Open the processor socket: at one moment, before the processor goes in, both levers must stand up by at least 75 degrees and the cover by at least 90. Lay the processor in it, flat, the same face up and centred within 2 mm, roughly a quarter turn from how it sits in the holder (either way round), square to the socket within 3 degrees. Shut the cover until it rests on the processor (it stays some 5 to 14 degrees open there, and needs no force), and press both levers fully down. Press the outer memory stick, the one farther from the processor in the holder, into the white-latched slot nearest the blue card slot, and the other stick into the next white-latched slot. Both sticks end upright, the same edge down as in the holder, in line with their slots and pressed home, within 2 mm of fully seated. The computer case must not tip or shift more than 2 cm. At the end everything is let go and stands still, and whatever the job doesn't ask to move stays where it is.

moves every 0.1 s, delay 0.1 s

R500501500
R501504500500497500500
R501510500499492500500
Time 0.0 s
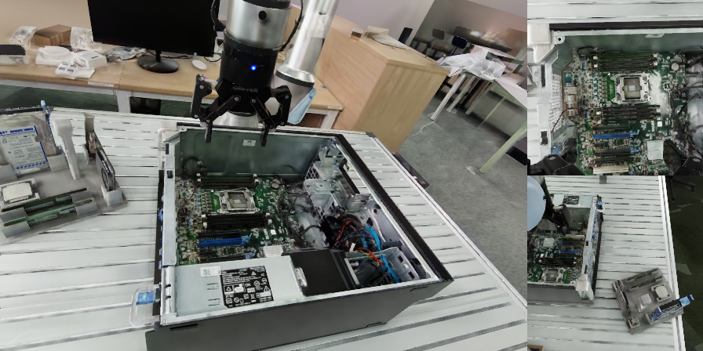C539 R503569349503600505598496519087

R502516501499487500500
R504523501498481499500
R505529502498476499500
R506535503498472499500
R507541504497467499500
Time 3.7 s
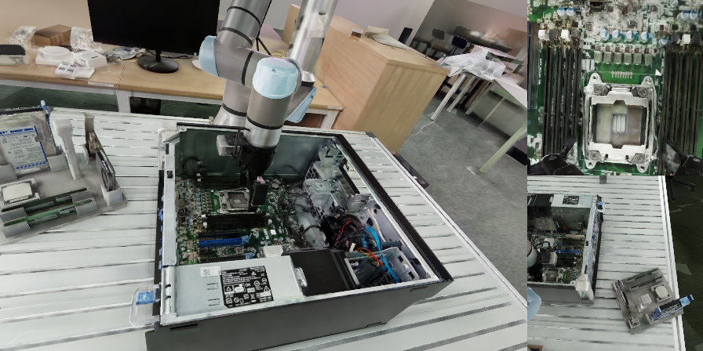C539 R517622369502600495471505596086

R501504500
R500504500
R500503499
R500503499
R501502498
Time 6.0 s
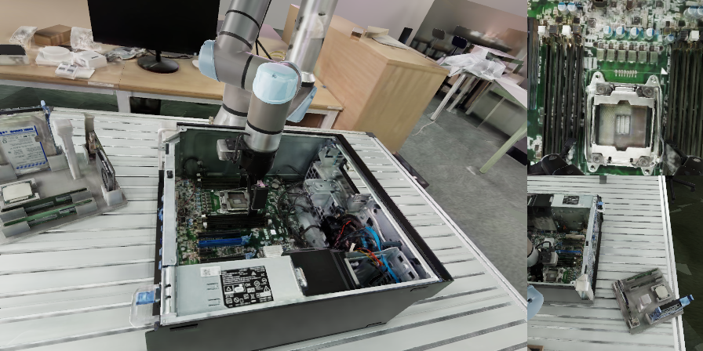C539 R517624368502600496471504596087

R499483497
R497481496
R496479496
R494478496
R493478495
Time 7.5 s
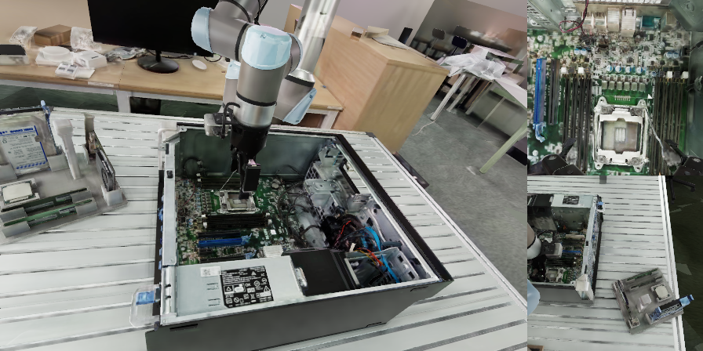C539 R509609366502600496471504596087

R480491492
R480492492
R481494492
R482495492
R485496493
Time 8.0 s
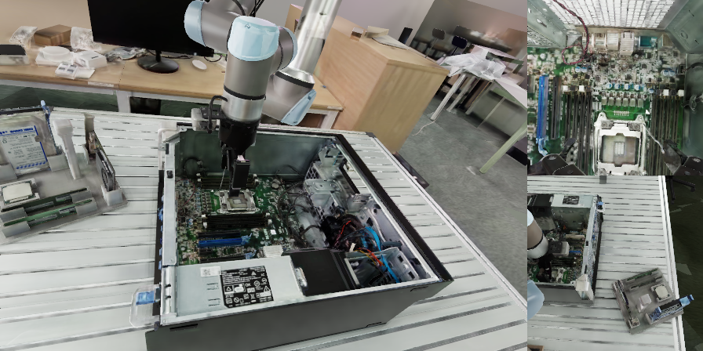C539 R503607364502600496471504596087

R488497494
R491498497
R493498500
R495496501
R497494502
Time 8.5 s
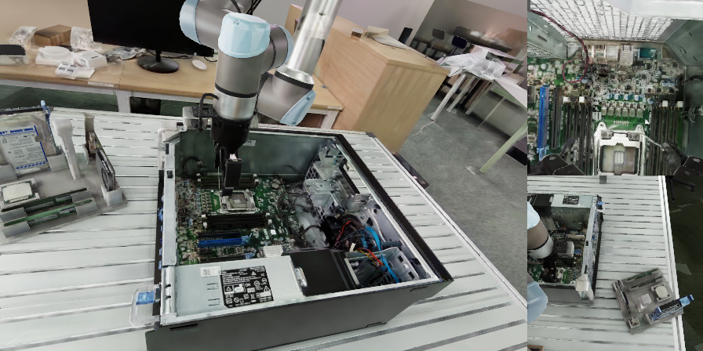C539 R500607363502600496471505596087

R498490502
R499486501
R501484495498499500487
R502482489496497500487
R503482483494496500473
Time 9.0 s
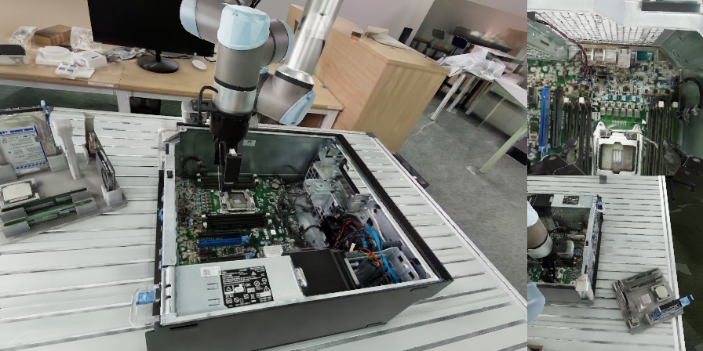C539 R500604364502600495471505596087

R505482480493495500473
R505482477493495499468
R506481476493495499472
R506481476492495499468
R506482476492495499472
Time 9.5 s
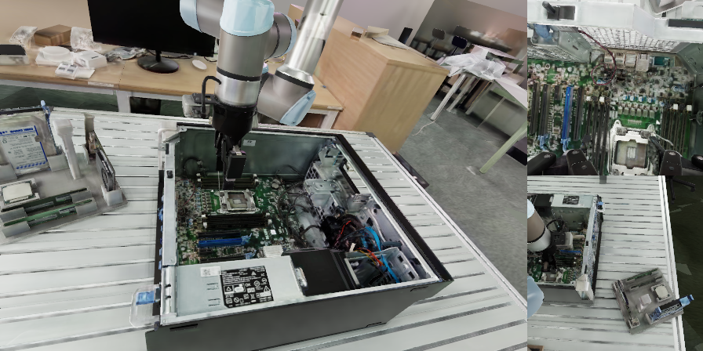C539 R501599358504599489466511594054

R504486481494496499482
R503490487496497500487
R501494492
R501496495
R500498497
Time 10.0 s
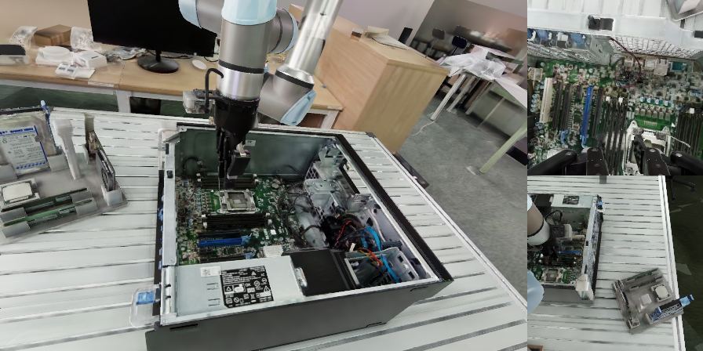C539 R502596353505599484463517591031

R500498498
hold
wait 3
R500508499
R500525495
R500547493
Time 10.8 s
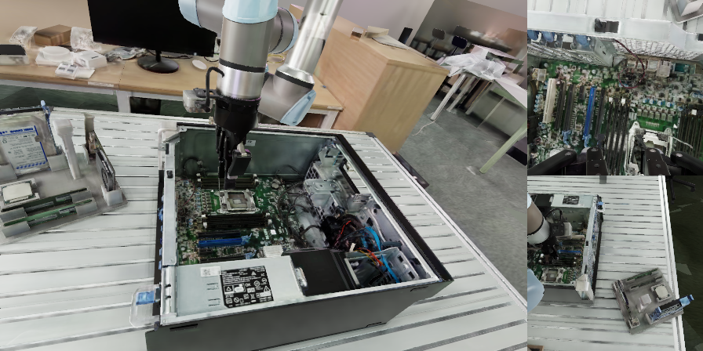C539 R502595352505598483463517591032

R502566493
R504572496
R505564499
R505546501
R504529502
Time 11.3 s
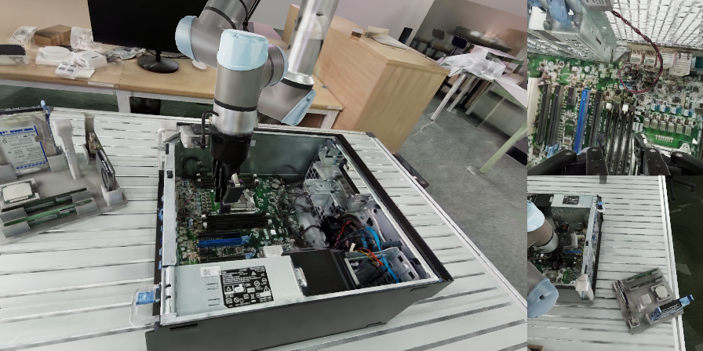C539 R503612350504598483463517591032

R502516502
R501508502
R501504502
R501502502
hold
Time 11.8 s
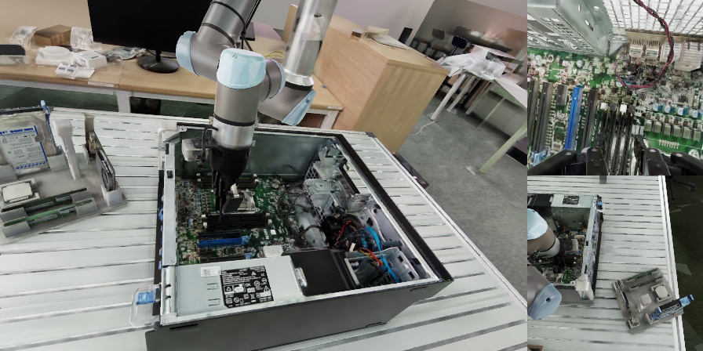C539 R503618351505598483463517591032

hold
hold
hold
hold
hold
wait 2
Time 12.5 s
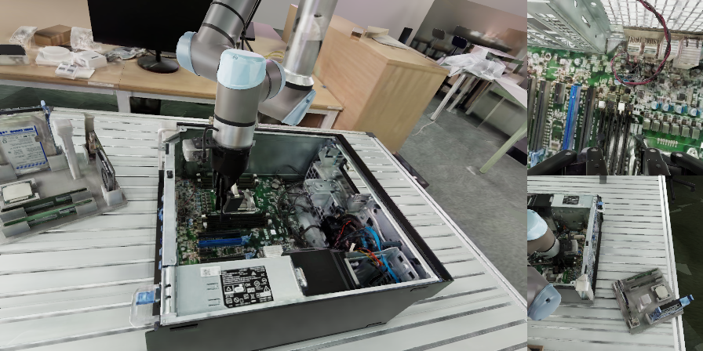C539 R503618351505599484463517591032

hold
R499501499
R499503499
R499504499
R500505499
R500506500
R500506501
R500506501
R501505502
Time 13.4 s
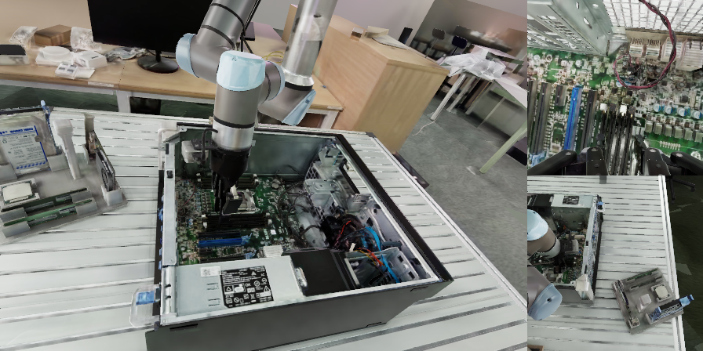C539 R503619350504598483463517591032

R501505501
R501505501
R501504501
R501504501
R501503500
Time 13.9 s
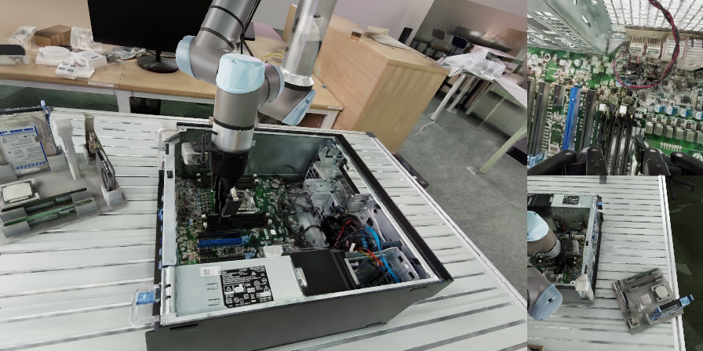C539 R503620350504598483463517591032

R501503499
R501502499
R501501498
R501501497
R501500497
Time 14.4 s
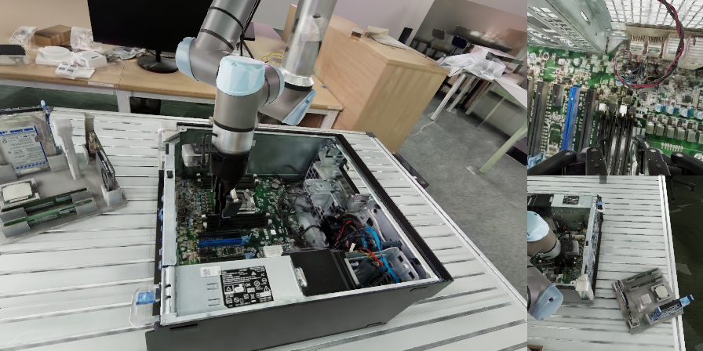C539 R503620350504599484463517591032

R501500497
R501500498
R501499498
R501499498
R501499498
R501499498
R501499498
R501499498
R501498498
R501496498
R501493498
R501490498
R502486499
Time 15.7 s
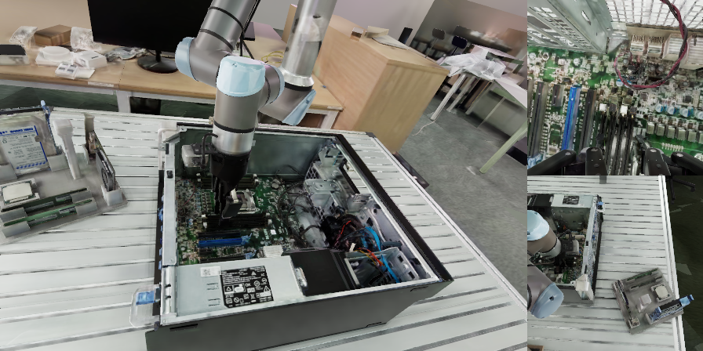C539 R503620350504599484463516591033

R503482499
R504479499
R506477500
R508476500
R510475501
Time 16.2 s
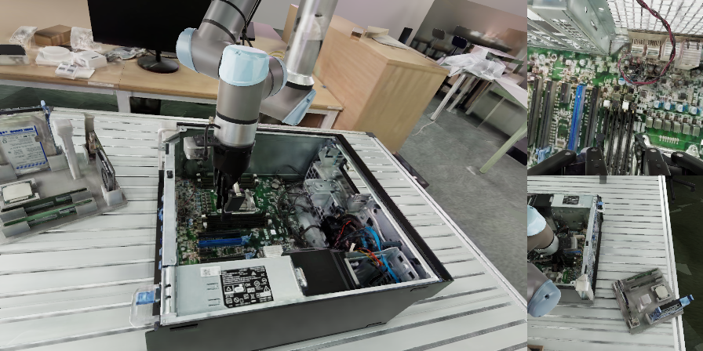C539 R504615350504599484463516591033

R512474501
R514474502
R516475502
R517476503
R519478503
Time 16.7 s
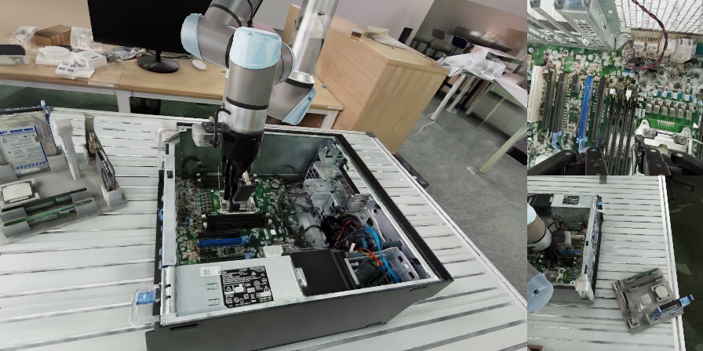C539 R508608351504599484463516591033

R520479503
R521481503
R521483504
R518487503
R518488503
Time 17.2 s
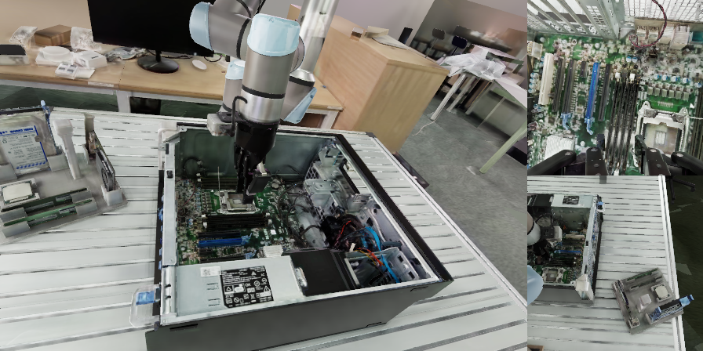C539 R514603353505599484463516591033

R518489503
R516491502
R517492503
R519493503
R515494502
